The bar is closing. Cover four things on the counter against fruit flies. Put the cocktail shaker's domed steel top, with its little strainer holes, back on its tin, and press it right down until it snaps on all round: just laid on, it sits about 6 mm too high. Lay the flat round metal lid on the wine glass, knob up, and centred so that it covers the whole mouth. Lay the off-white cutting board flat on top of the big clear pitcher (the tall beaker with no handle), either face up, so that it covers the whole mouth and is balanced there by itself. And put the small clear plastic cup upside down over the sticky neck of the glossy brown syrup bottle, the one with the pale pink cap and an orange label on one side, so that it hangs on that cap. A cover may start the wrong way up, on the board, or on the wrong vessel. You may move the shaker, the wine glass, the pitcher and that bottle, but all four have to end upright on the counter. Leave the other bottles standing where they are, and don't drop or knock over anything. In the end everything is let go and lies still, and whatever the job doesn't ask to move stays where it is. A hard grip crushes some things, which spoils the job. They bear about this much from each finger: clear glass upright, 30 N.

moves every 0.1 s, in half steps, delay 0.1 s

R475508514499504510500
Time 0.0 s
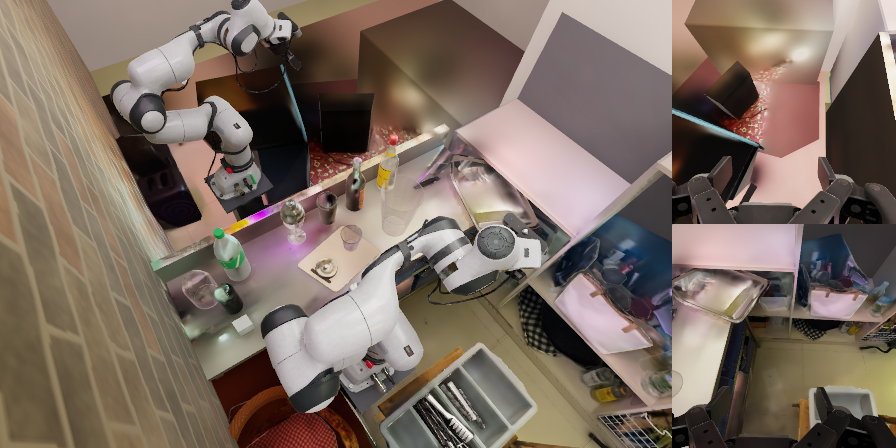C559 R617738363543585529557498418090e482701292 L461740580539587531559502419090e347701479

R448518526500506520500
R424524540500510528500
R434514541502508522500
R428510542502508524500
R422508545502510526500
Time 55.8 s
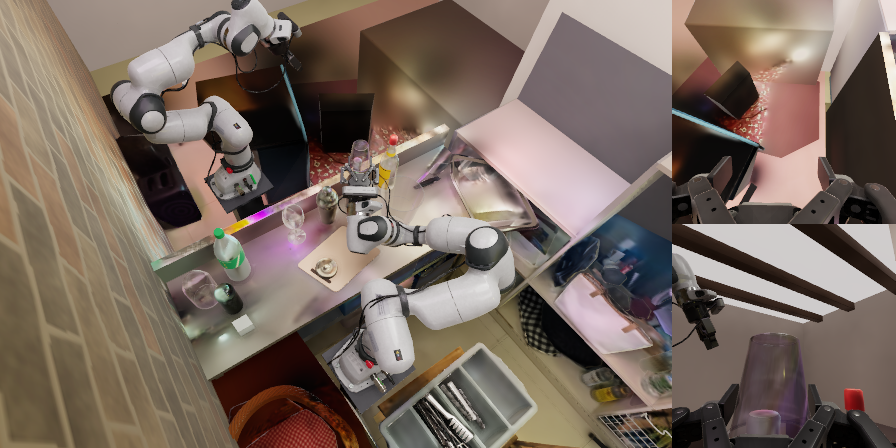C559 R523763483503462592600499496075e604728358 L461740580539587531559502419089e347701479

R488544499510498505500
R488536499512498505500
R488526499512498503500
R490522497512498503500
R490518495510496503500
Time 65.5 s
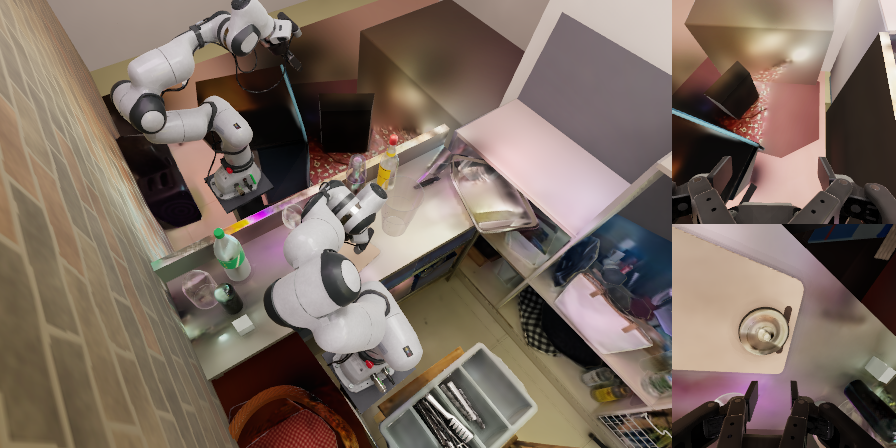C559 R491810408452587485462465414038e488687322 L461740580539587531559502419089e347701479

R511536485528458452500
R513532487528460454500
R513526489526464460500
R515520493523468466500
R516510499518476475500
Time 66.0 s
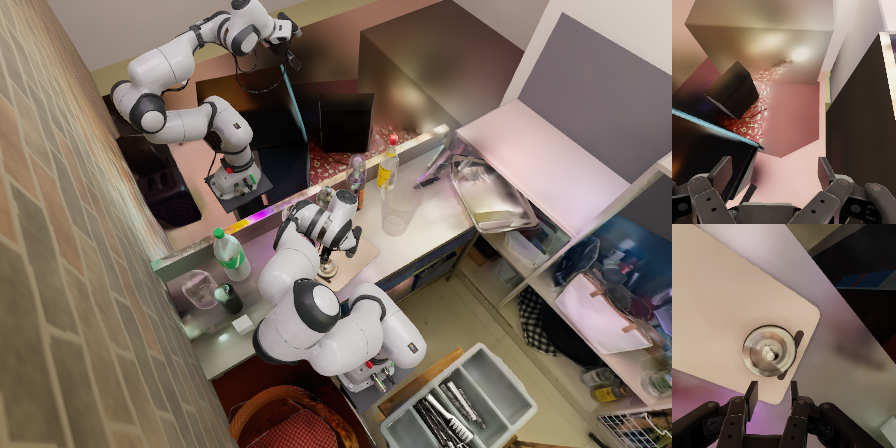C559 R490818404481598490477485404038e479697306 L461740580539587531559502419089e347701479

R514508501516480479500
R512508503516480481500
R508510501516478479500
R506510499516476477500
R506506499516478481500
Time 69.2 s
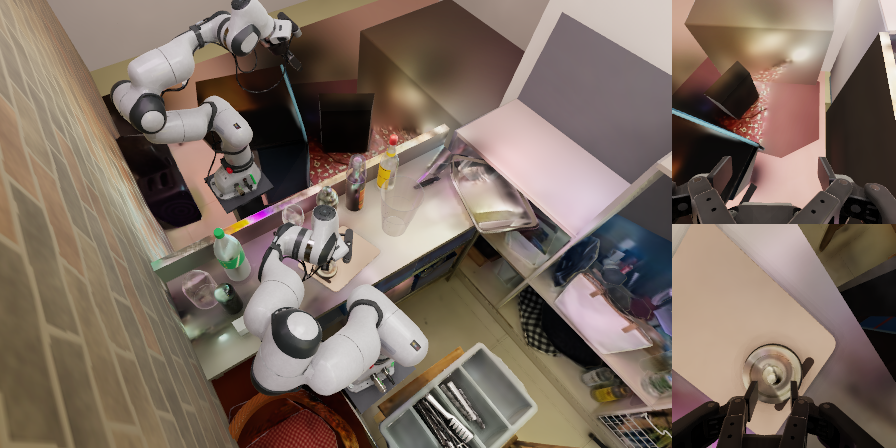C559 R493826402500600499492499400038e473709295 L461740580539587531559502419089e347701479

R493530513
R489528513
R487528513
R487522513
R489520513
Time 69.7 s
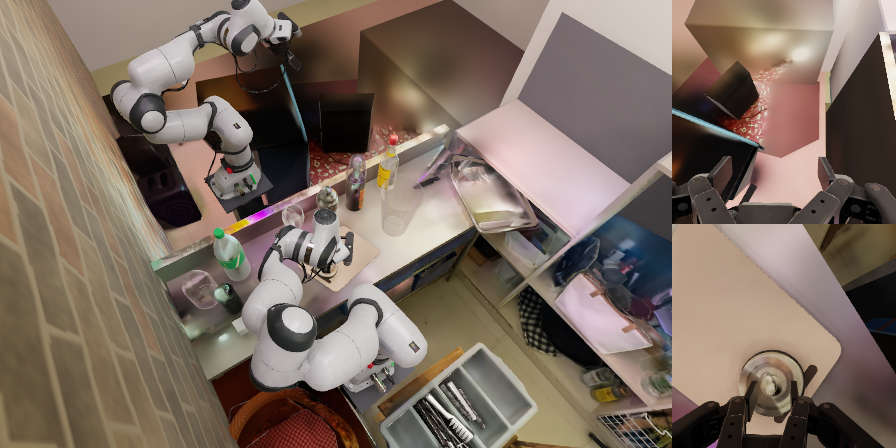C559 R493830402501600499492499400038e471710297 L461740580539587531559502419089e347701479

R487520513
R487522513
R487524513
R487520513
R487514513
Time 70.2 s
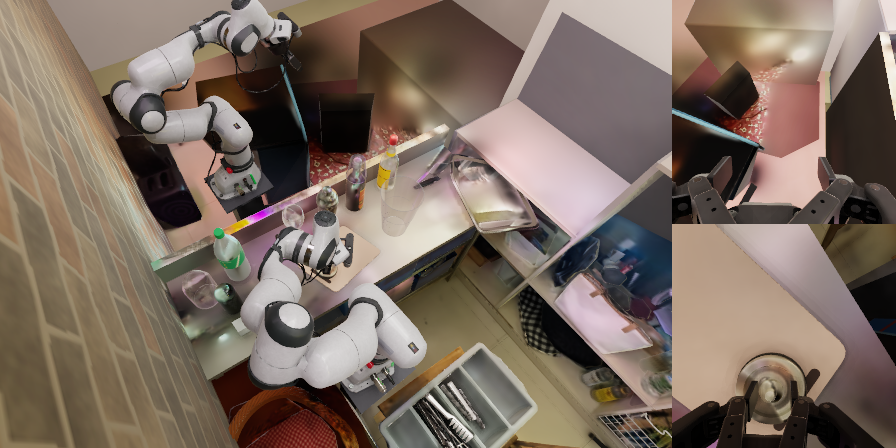C559 R494834402501600499492499400038e470711299 L461740580539587531559502419089e347701479

R487508513
R487506511
R485506511
R485506507
R488504505
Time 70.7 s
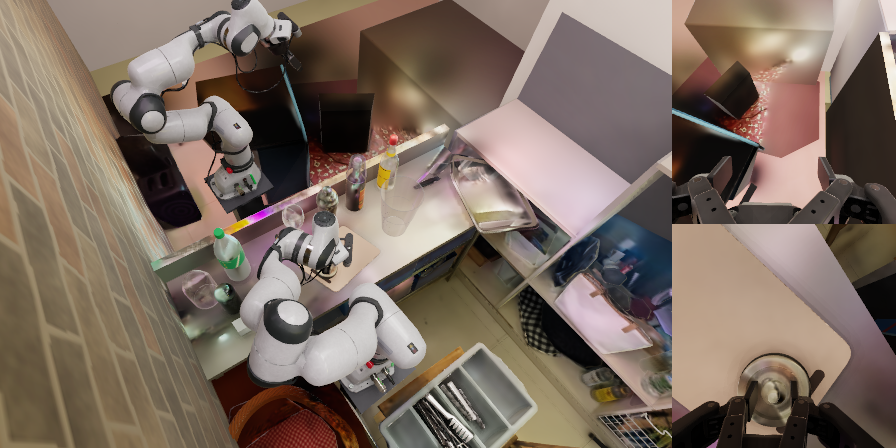C559 R493835403502600500493500400038e469711301 L461740580539587531559502419089e347701479

R494500501
hold
hold
R502500496
R504498498
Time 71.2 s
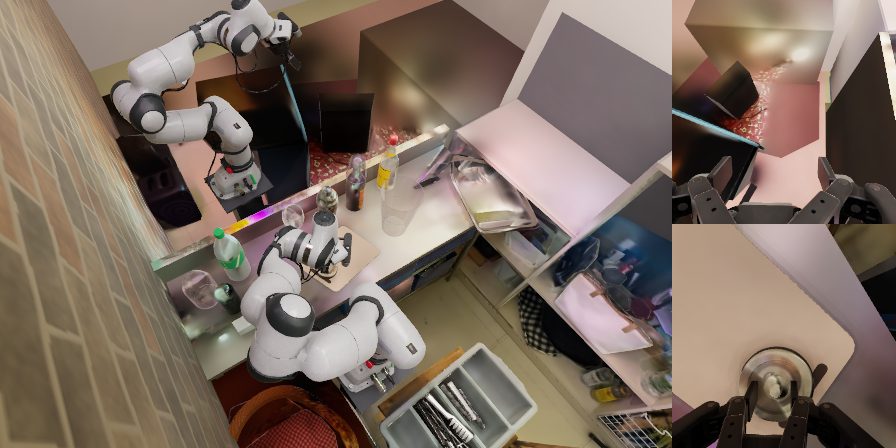C559 R491835404500600499492499400038e470709303 L461740580539587531559502419089e347701479

R504498498
R506498499
R506498499
R504498498
R506498499
R506498499502500498462
R506498499500500498462
R504500498500500498464
R506502495500500498481
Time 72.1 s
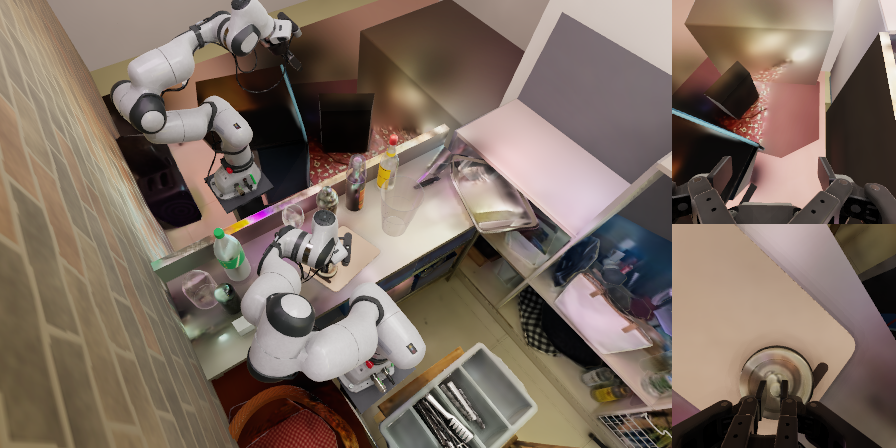C559 R491835404499600500492500400016e470709303 L461740580539587531559502419089e347701479

R506502495500500498487
R506502495500500498487
R506502495500500498487
R506502497
R504502496
R504502496
R504502498
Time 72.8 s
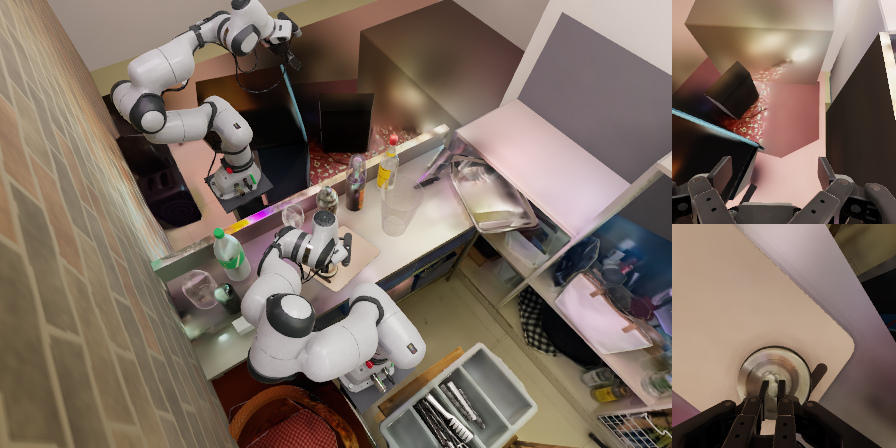C559 R491835404500600500493500400013e470709302 L461740580539587531559502419089e347701479

R504502498
R504502498
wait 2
R494462501500498498490
R486424503498494500490
R455394510496486502490
R420380517496480504490
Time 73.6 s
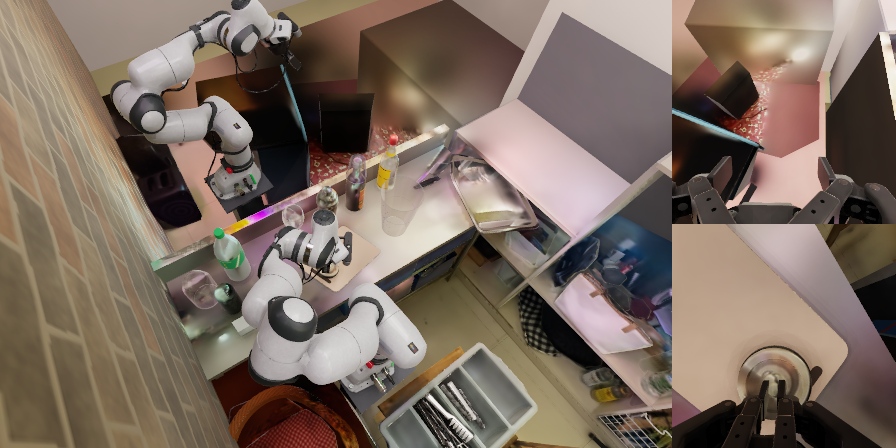C559 R493833403501600499495499400013e471708301 L461740580539587531559502419089e347701479

R393384525496472506490
R379388532496468504490
R378388538498464504490
R384384542498462504490
R390378545499458506490
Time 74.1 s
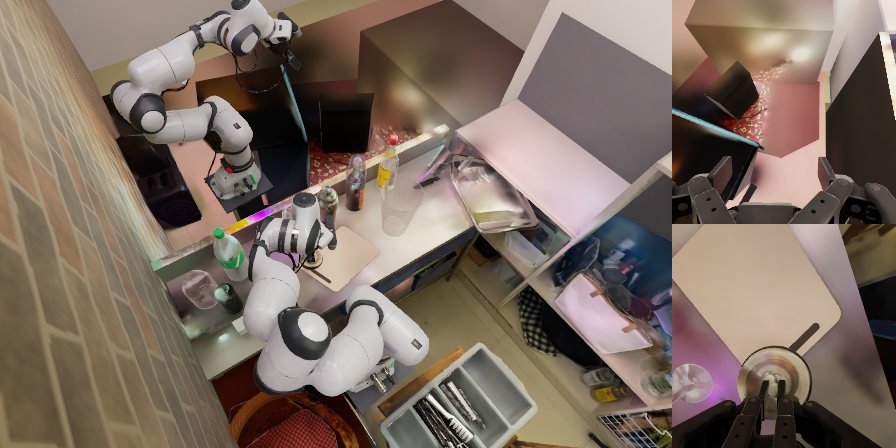C559 R475813405500600496517496401013e477704294 L461740580539587531559502419089e347701479

R392372547501454508490
R393372549501452508490
R395370549501452510490
R404384562499454508490
R413394577499456508490
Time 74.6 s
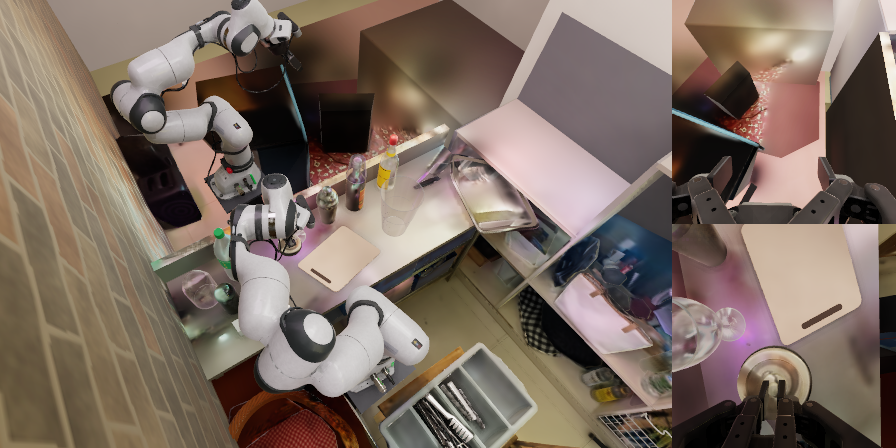C559 R457795409501600499544499410013e478703295 L461740580539587531559502419089e347701479

R438420585497466508490
R459442585495474508490
R475458576496482506490
R482464567496486506490
R481462557497490506490
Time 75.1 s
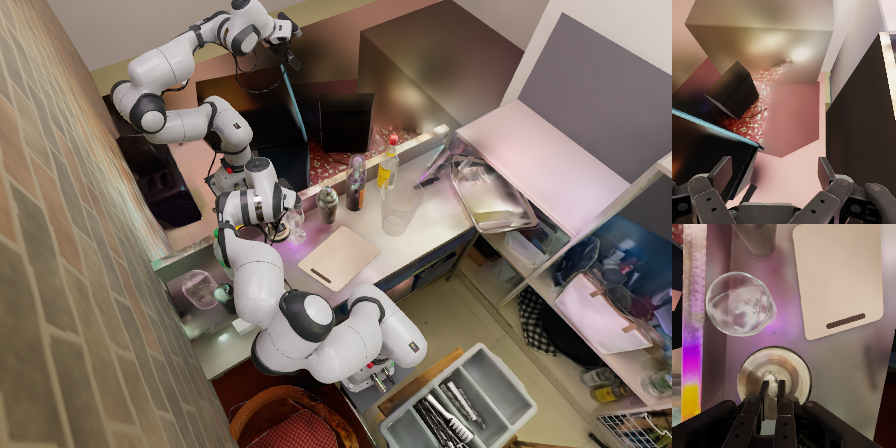C559 R448788419502600500560499420013e477700303 L461740580539587531559502419089e347701479

R482460551499490506490
R482460549499492506490
R484460547499492506490
R484460549499492506490
R486460547499494506490
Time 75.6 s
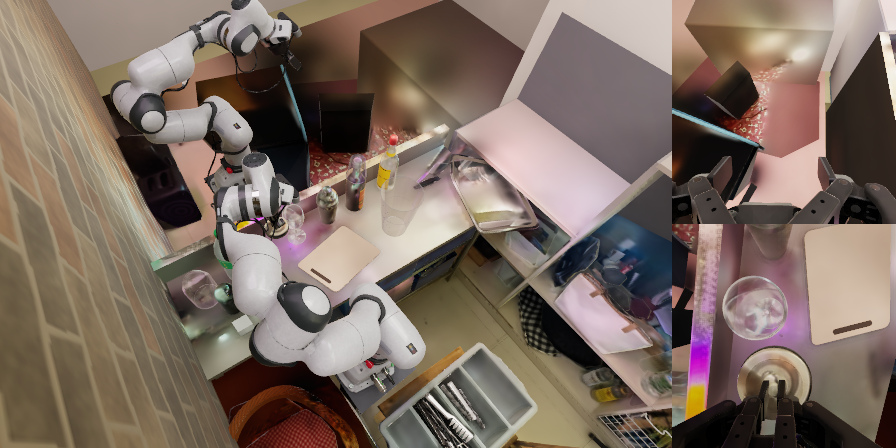C559 R447788422503600500563498422013e476700307 L461740580539587531559502419089e347701479

R488458541499494508490
R491458537499496508490
R491458533499496508490
R491458531499498508490
R491458531499498508490
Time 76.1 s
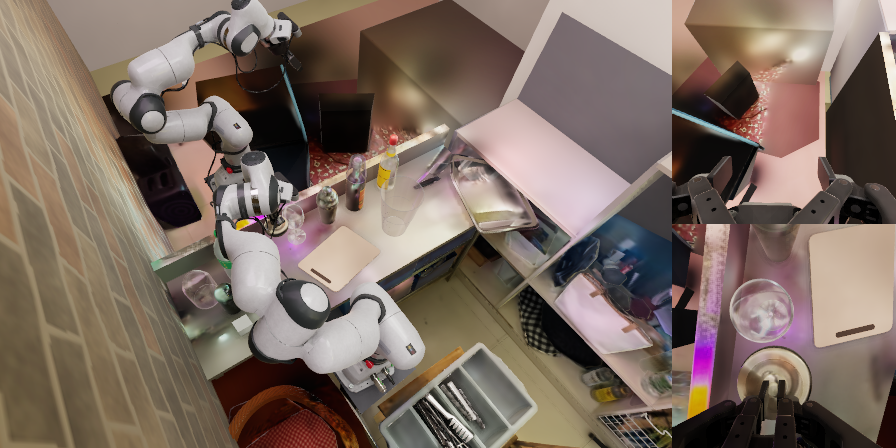C559 R447788424504600500564498424013e475700309 L461740580539587531559502419089e347701479

R490462527497498510490
R490472517497500510490
R494484505495500508490
R494496496
R497504492
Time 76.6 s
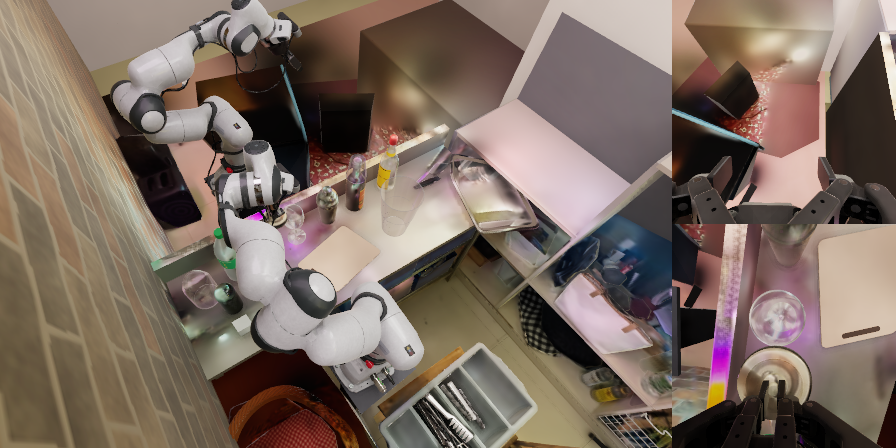C559 R446782429499600500565500424013e478696314 L461740580539587531559502419089e347701479

R499508494
R500508496
R502506498
R506504503
R506500504504502496490
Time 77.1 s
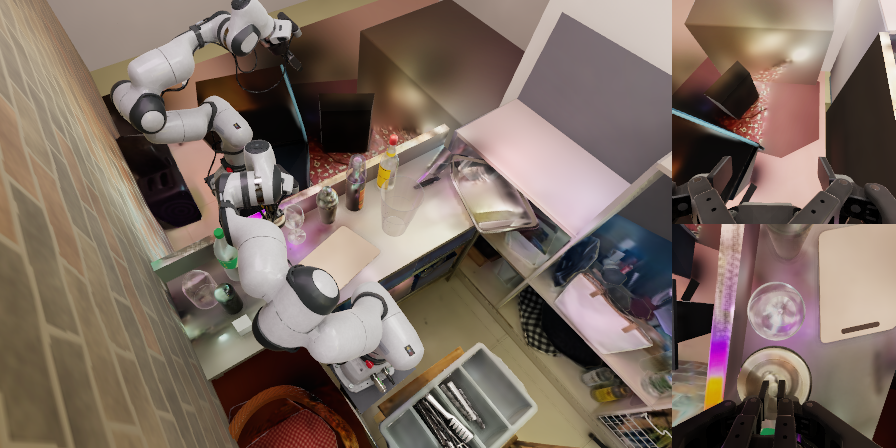C559 R444783427498600498566499424013e479695315 L461740580539587531559502419089e347701479

R508500505504502496490
R506500504504502496490
R506500504
R506500504
R504500502
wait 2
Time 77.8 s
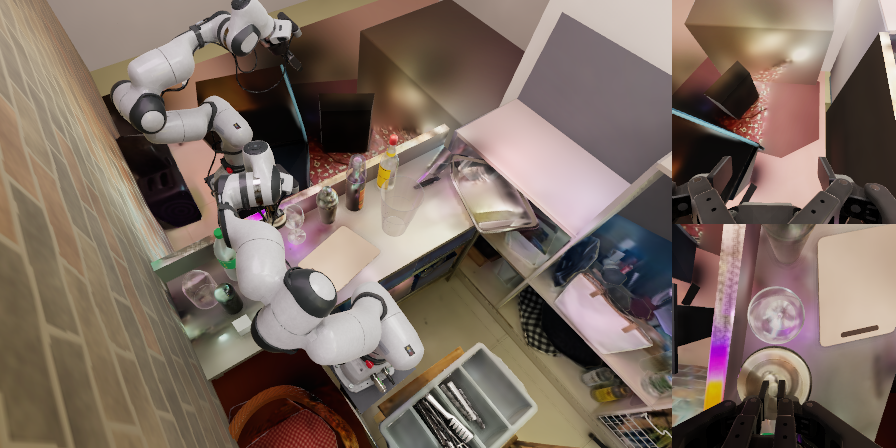C559 R445783428501600499565499424013e478696314 L461740580539587531559502419089e347701479

hold
hold
hold
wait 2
R498502498
R496500498
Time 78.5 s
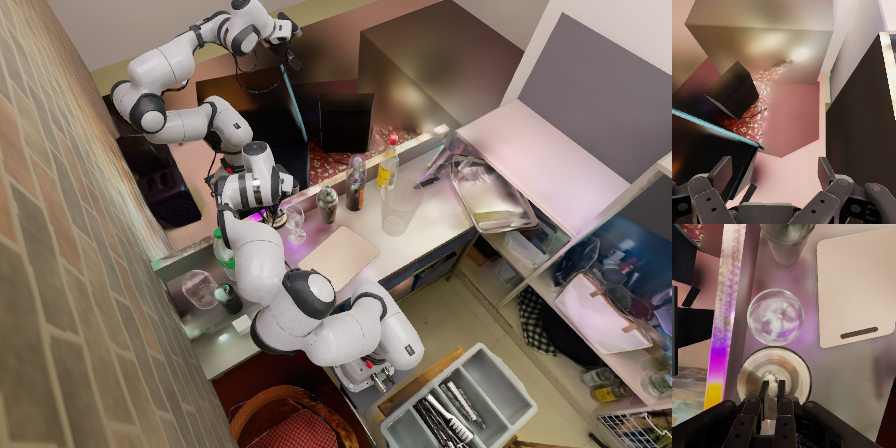C559 R446783428501600500565499424013e477697313 L461740580539587531559502419089e347701479

R494500497
R494500497
R494500497
R511504513
R526510526
R541514540
R550518550
R550518554500494504490
R542520552500494504490
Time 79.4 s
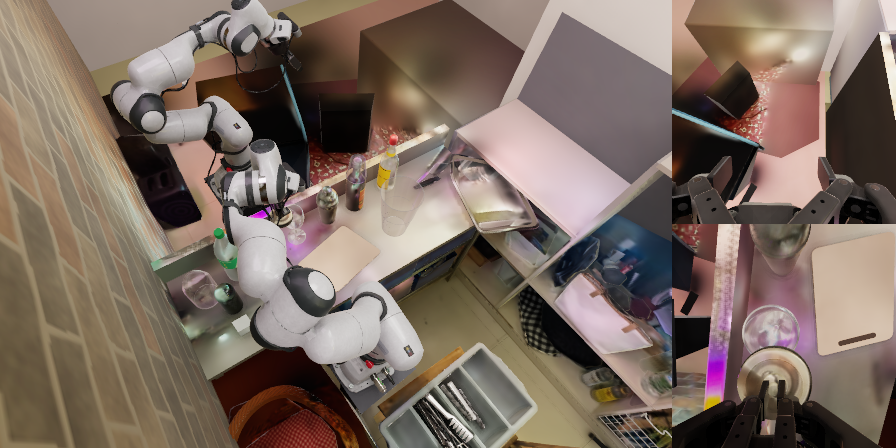C559 R452784432502600500563499422013e477697315 L461740580539587531559502419089e347701479

R528518543500492504490
R517518534498492504490
R510516527498492504490
R506514525500492504490
R504512524499492506490
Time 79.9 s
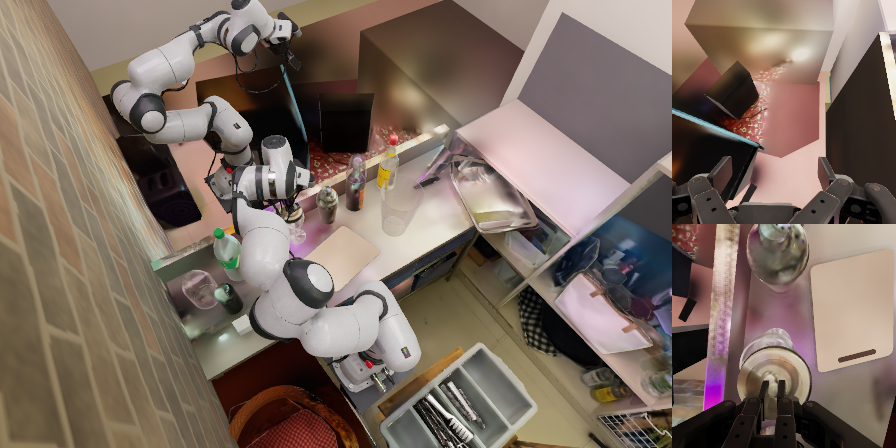C559 R459787437503600500562498422013e476697320 L461740580539587531559502419089e347701479

R498508520499492506490
R496512518499492506490
R495516516499492506490
R497520516499492506490
R497516514499492506490
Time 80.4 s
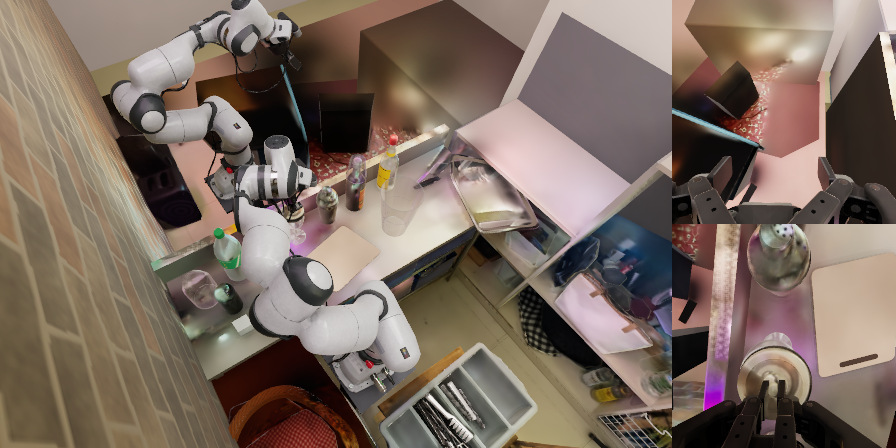C559 R460788439503600500562498422013e476698322 L461740580539587531559502419089e347701479

R497512514497492506490
R495508512499492506490
R493506511499492506490
R491504511499492506490
R491504511499492506490
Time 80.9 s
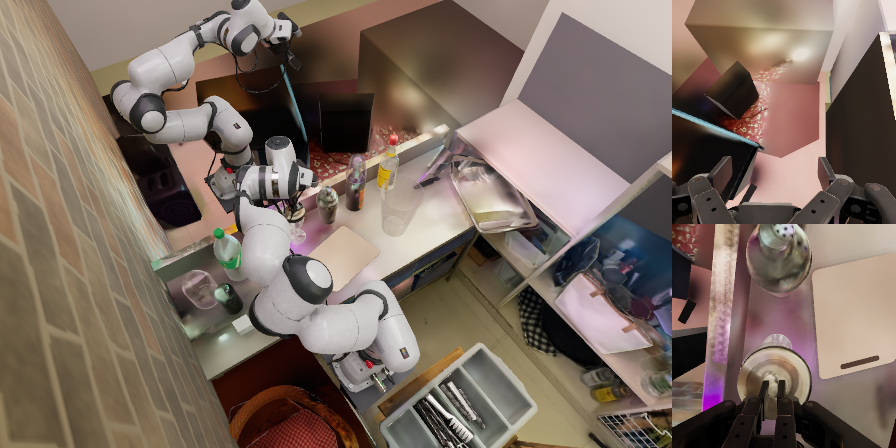C559 R461790440503600500562498422013e476698323 L461740580539587531559502419089e347701479

R493504509497492506490
R494500505498494504490
R492496503
R492494503
R494494501
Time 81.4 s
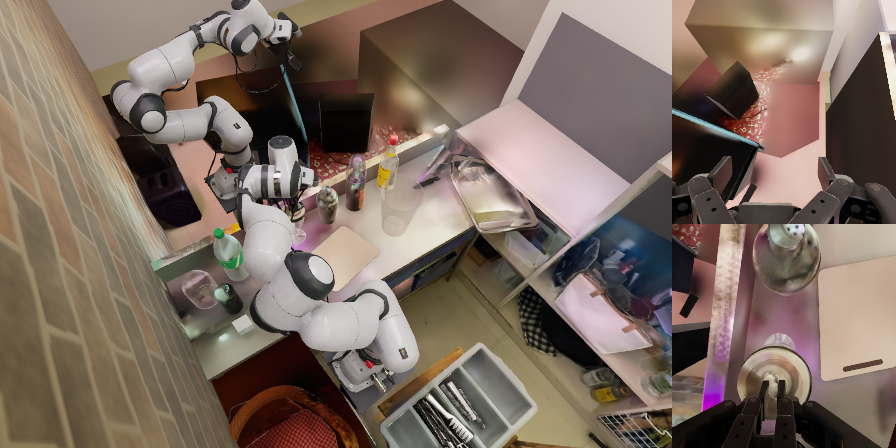C559 R461791441500600499565499424013e476697324 L461740580539587531559502419089e347701479

R498498500
R502500500
R504502498
R504502498
R506500501
R506500501
R506500501
R506500501
R506500501
R506500501
R506500501
R506500501
R506500501
R504500500
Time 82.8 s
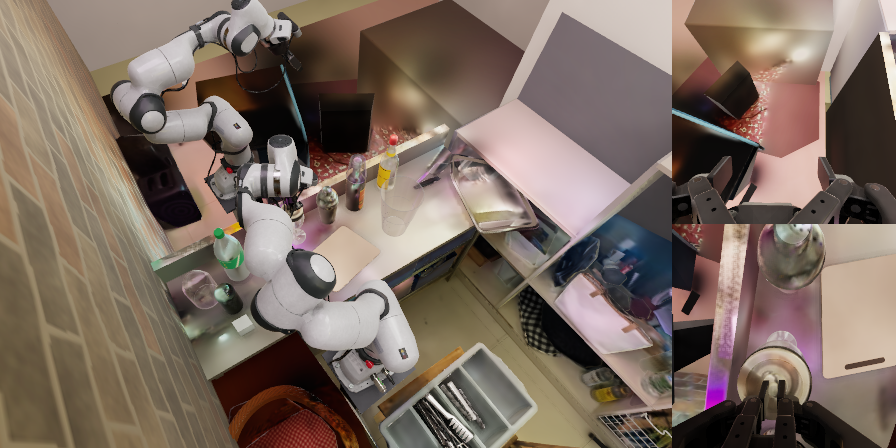C559 R459790441499600499566500425013e477696325 L461740580539587531559502419089e347701479

hold
hold
hold
hold
hold
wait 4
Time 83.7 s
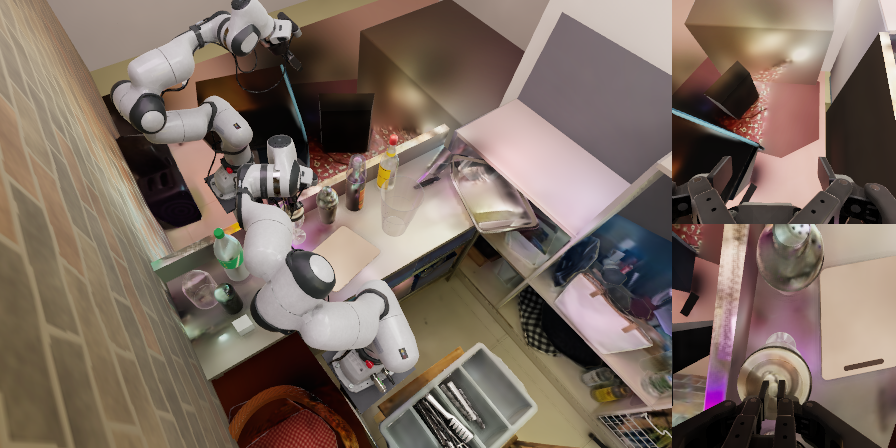C559 R460790441500600499566499424013e477697325 L461740580539587531559502419089e347701479

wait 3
R500500500
R500504500
hold
hold
R500502500500500502525
R498502498500500502525
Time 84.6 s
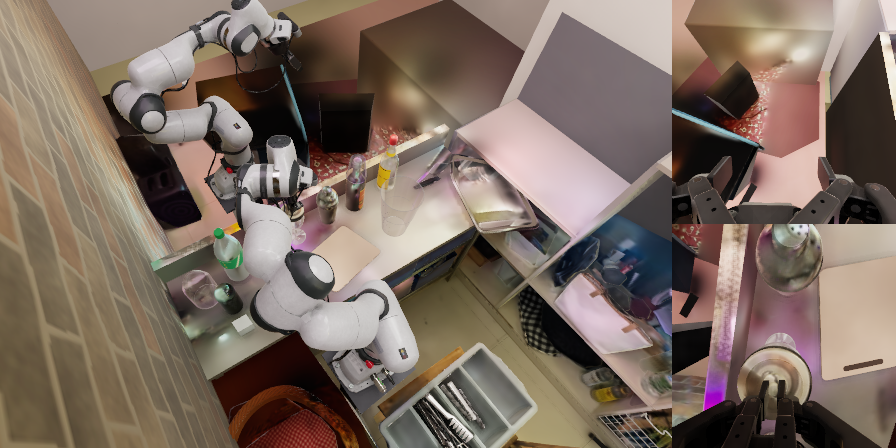C559 R460791441501600499565499424013e476697325 L461740580539587531559502419089e347701479

R498502498500500502525
R498502498500500502514
hold
hold
hold
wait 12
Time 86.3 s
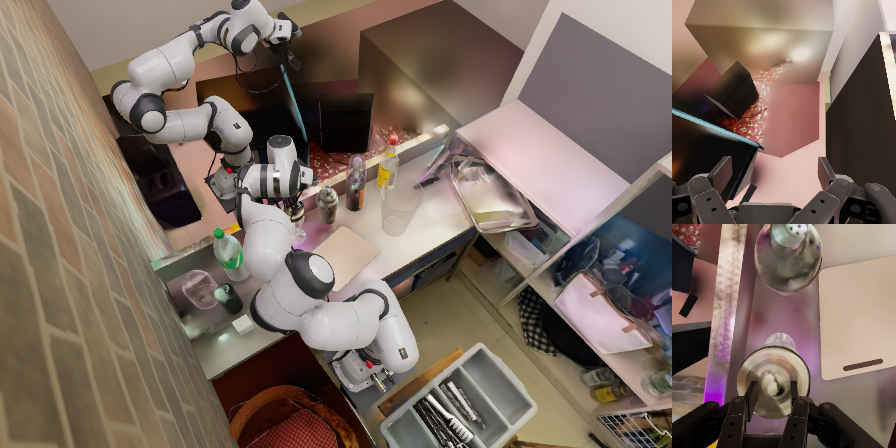C559 R460791441501600499565499424038e476697325 L461740580539587531559502419089e347701479

hold
R498470500
R498438500
R502416500500504502500
R502404498500506502500
R512426499498518502500
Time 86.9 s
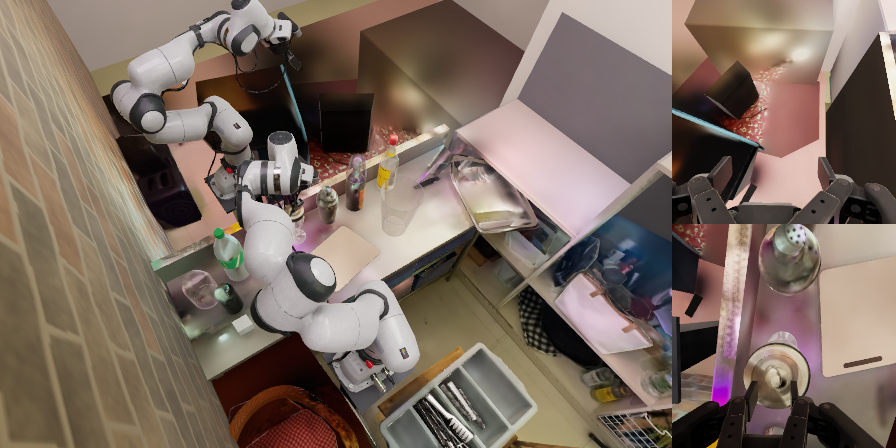C559 R460785441498600501564501424038e477696323 L461740580539587531559502419089e347701479

R522452498496530504500
R535482493494540503500
R543500490494548505500
R552516480494552505462
R554524475493554507462
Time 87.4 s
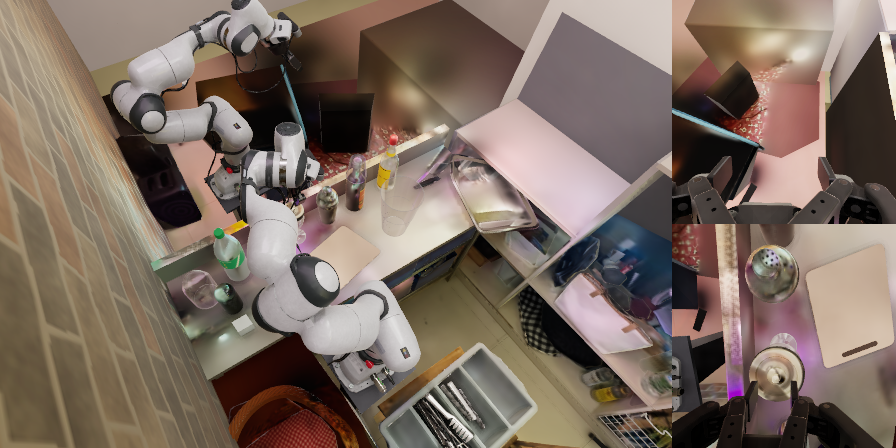C559 R465778442495600501548503412037e479695322 L461740580539587531559502419089e347701479

R557528473494554505463
R558530475496554504481
R560532479498556500500
R562534481498556498500
R558544485500556496500
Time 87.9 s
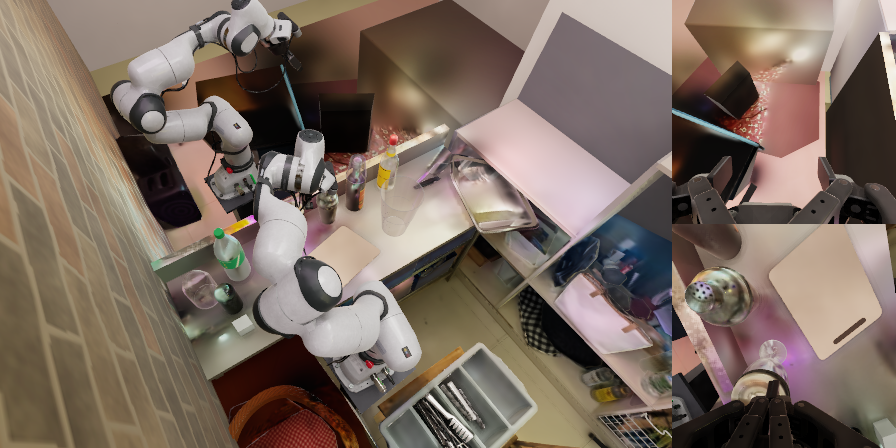C559 R474783437489599498517500401000e479694320 L461740580539587531559502419089e347701479

R555550489500556496500
R547564492503556494500
R543574496503556494500
R532588501505556492500
R526600504503554492500
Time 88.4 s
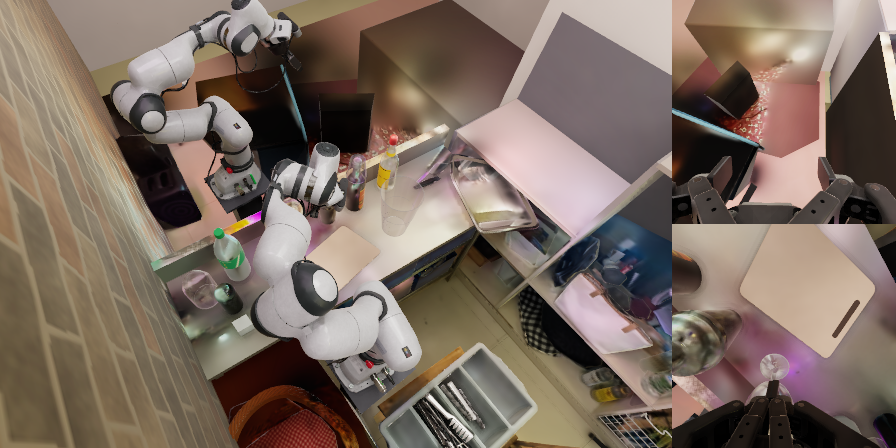C559 R481792435484599500484498401000e477696319 L461740580539587531559502419089e347701479

R524580506503540490500
R523582510503540492500
R521584516503544494500
R519572514503536494500
R519578512501536494500
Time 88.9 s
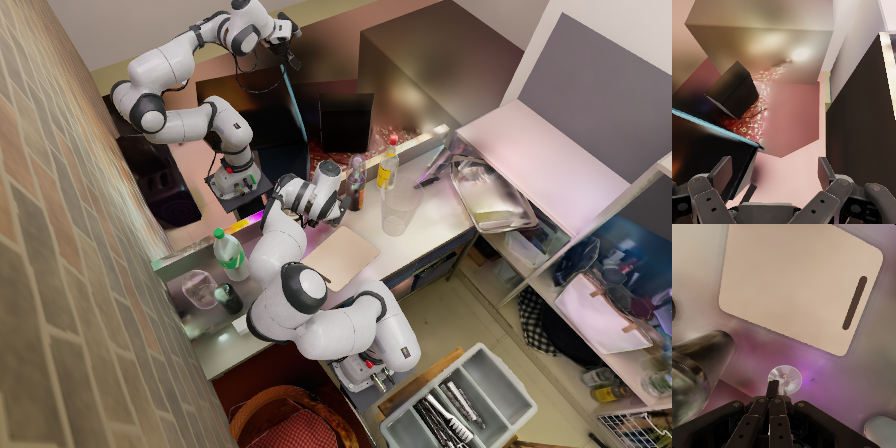C559 R482807435484599506458498409000e473701319 L461740580539587531559502419089e347701479

R517576512501536494500
R513574511501536494500
R513556509501526492500
R513550509501522492500
R511542509501520494500
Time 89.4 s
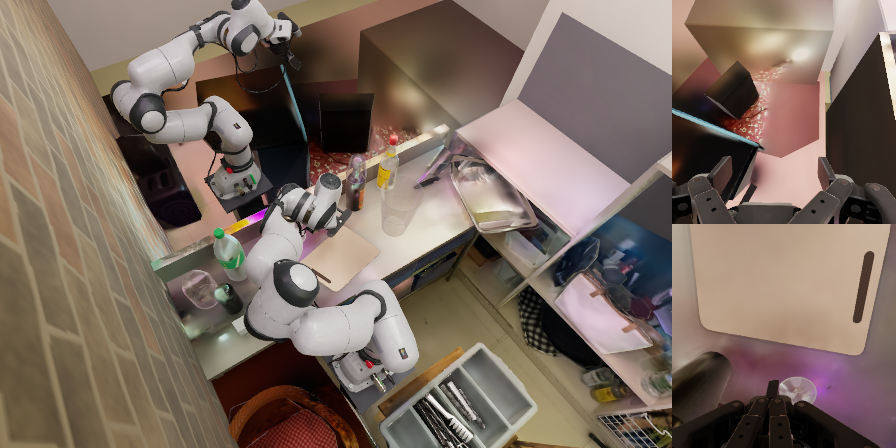C559 R483818436484598508443498418000e469705322 L461740580539587531559502419089e347701479

R511542509501520494500
R511540509501518494500
R511538507501516494500
R509534507501514494500
R509532507501514494500
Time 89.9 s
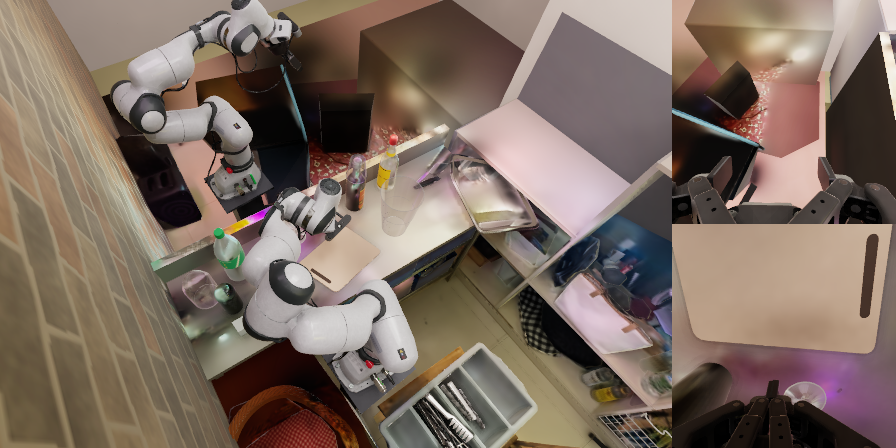C559 R483824437485598511435498424000e467708324 L461740580539587531559502419089e347701479

R507532507500514496500
R508530505498512496500
R510526505499508494500
R510520505499506494500
R505514506501504494500
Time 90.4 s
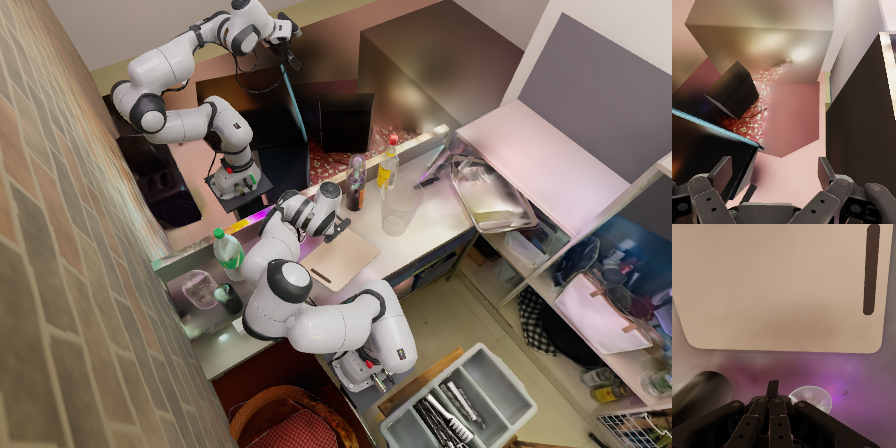C559 R484827437485598512431498428000e466710324 L461740580539587531559502419089e347701479

R503512506501504494500
R504512504501504494500
R504514504499504494500
R502512504
R501510506
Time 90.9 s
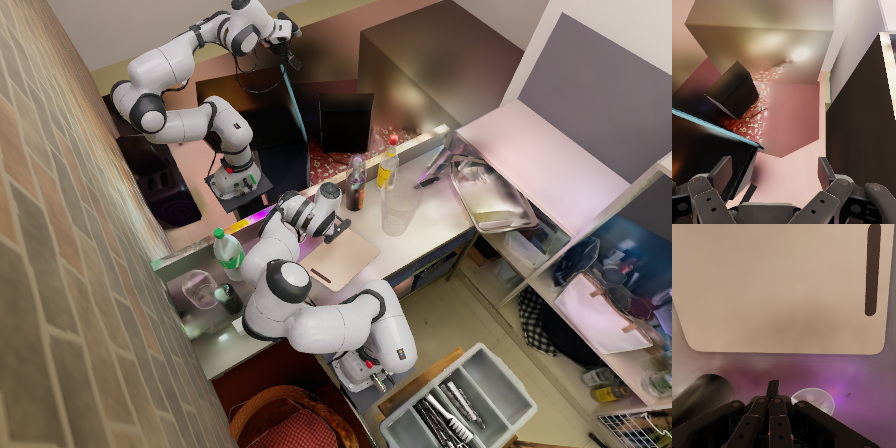C559 R484828437486598512430499429000e466711325 L461740580539587531559502419089e347701479

R499504508
R497500508
R497498506
R496496502
R496498498
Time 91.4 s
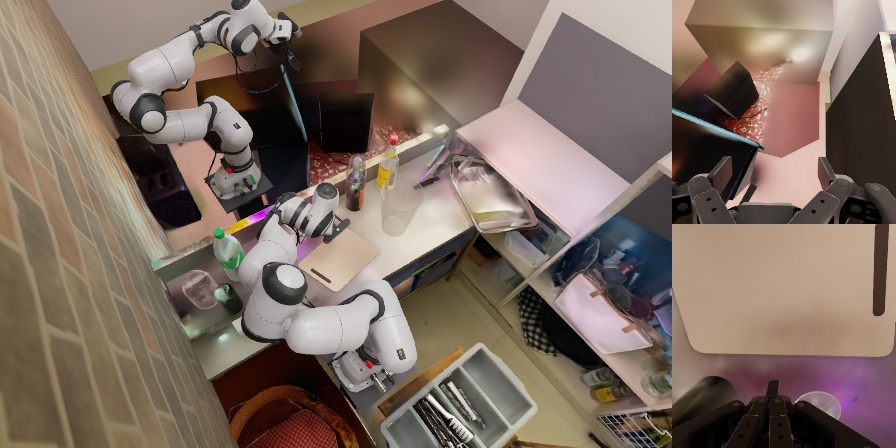C559 R485829438490599512429501429000e464714324 L461740580539587531559502419089e347701479

R496498496
R497498494
R495498494
R496498496
R496498496
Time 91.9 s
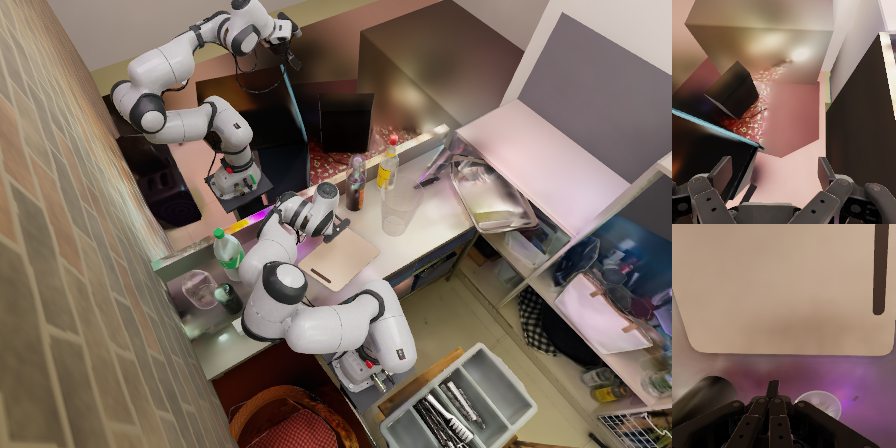C559 R485829438489599512429501429000e464714325 L461740580539587531559502419089e347701479

R498496498
R498496498
R498516498
R496532498
R496542498
R498546500
R501540506
R505534510506496499500
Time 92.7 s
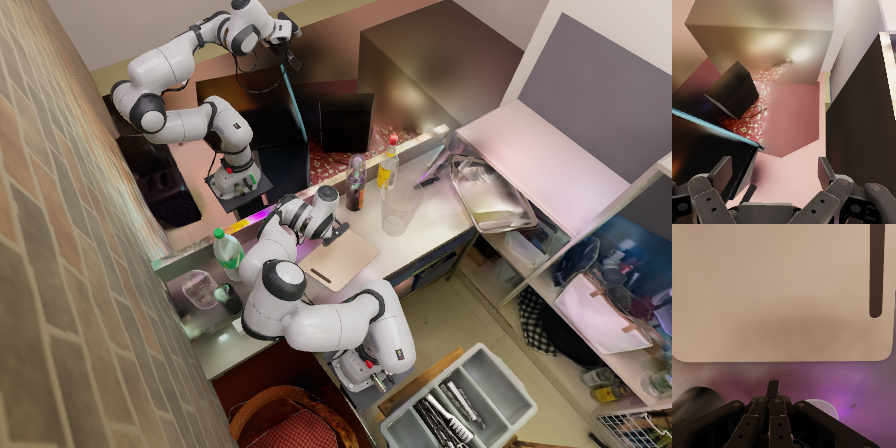C559 R483834436487599509428497430000e464714327 L461740580539587531559502419089e347701479

R507528513506496499500
R509520513506496497500
R509520513506496495500
R509522513506496495500
R509526513506496495500
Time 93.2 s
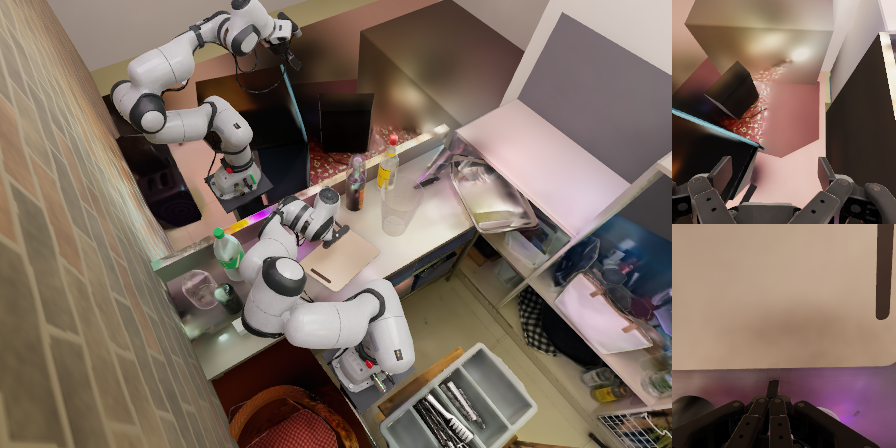C559 R483838436486599509428496431000e463715329 L461740580539587531559502419089e347701479

R511524513506496495500
R513520515506496495500
R513514515506496495500
R513512515509496493500
R511510515509496493500
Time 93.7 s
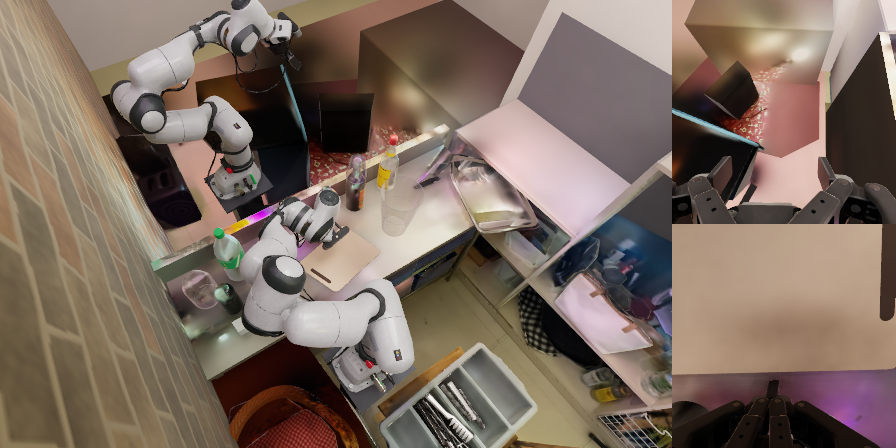C559 R483840436485599509428495431000e463716330 L461740580539587531559502419089e347701479

R511510513507494493500
R511510509504496494500
R507508507504498494500
R506504504
hold
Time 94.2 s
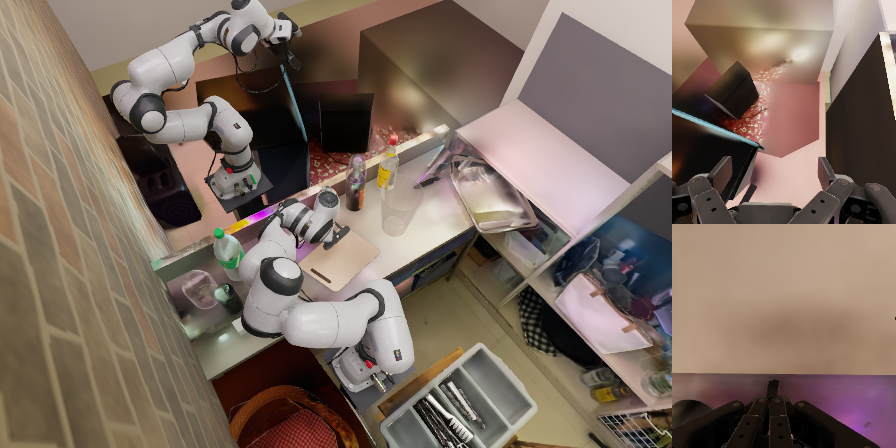C559 R484841437488599512429499429000e462718329 L461740580539587531559502419089e347701479

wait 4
R500500496
R500500496
R500500496
R500500496
R500500496
R507500493
R513500489
R519500486
R528500480
R536500475
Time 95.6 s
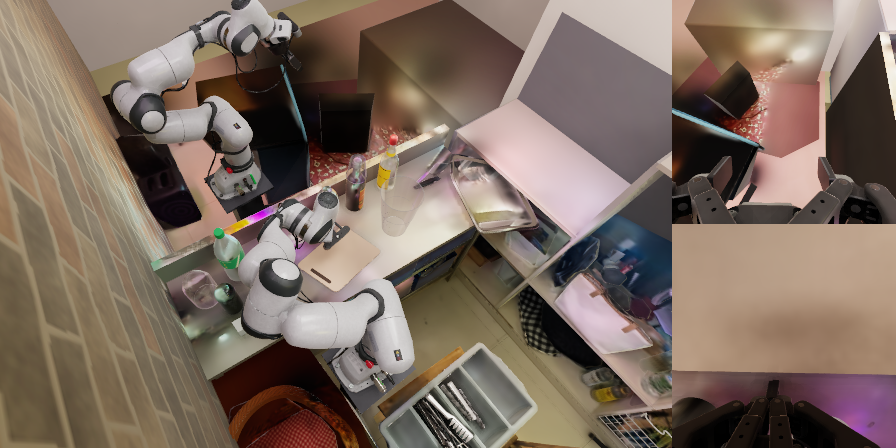C559 R484841438488598513429501430000e462719329 L461740580539587531559502419089e347701479

R545500472
R549500468
R549500466
R500500500500500500500
hold
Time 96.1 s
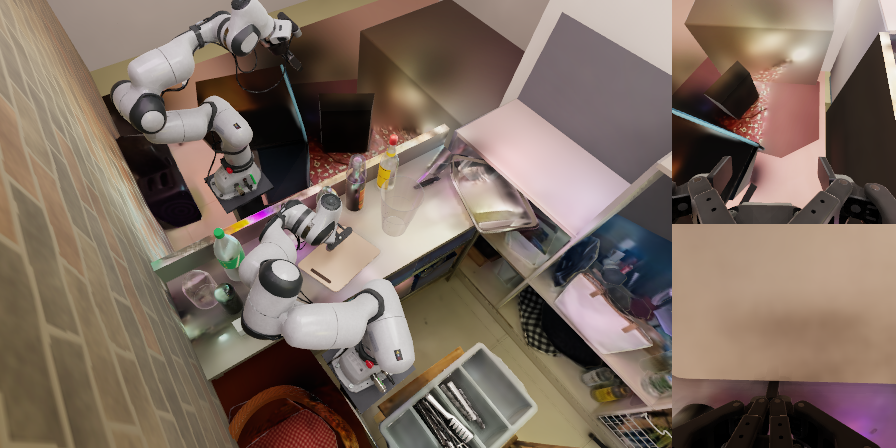C559 R487841437488598514429502430000e462719328 L461740580539587531559502419089e347701479

R492500501
R494500501
R494500501
R494500501
R492498501
R492498503496500502500
R492496503
R494496501494500501500
R498496502494500501500
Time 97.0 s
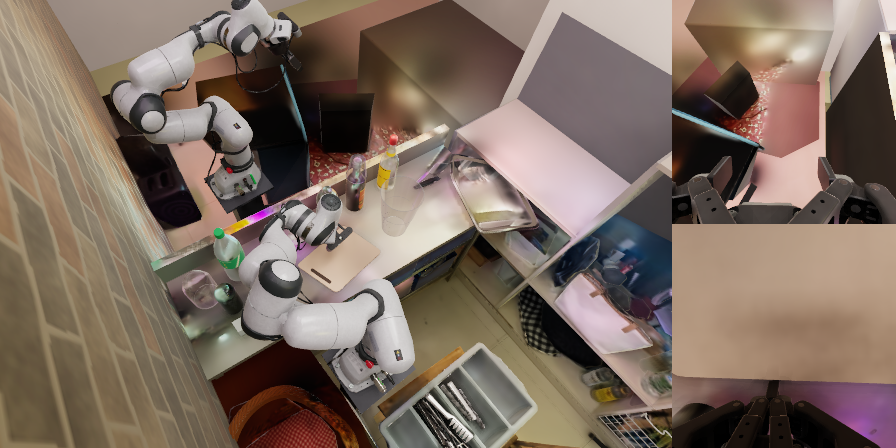C559 R486841437488598514430502429000e462719328 L461740580539587531559502419089e347701479

R500496500494500501500
R502496500494502501500
R504496500494502499500
R504496500
R504496500
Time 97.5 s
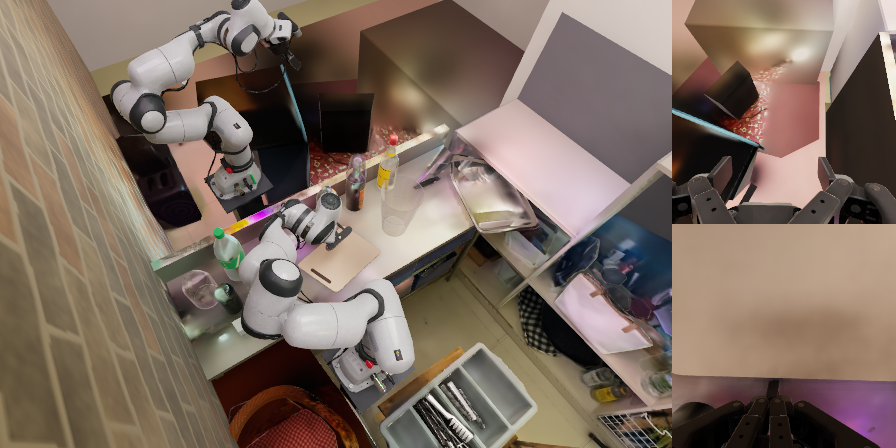C559 R486841437488598513430501429000e462719329 L461740580539587531559502419089e347701479

R502496498
R500496498
R498496498
R498496498
R498496498
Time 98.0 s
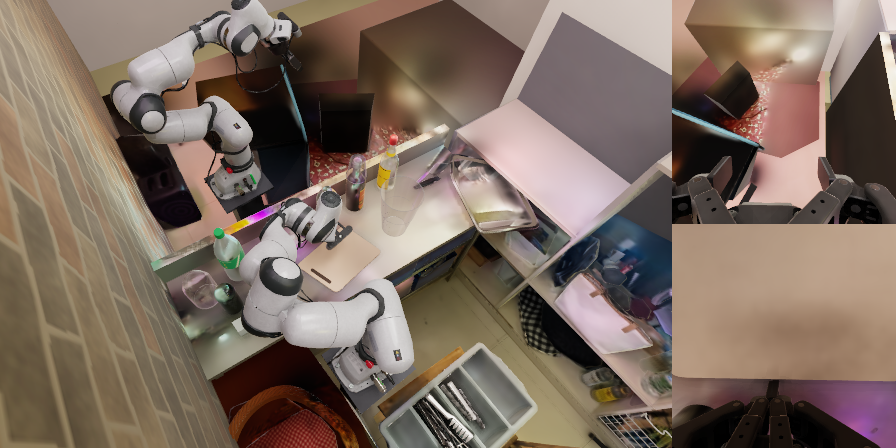C559 R487841438489599512429500429000e462719330 L461740580539587531559502419089e347701479

R496496498
R496496498
R496498496
R496498496
R501498494
R507498493
R511498491
R517498487
R523498484
R528500478
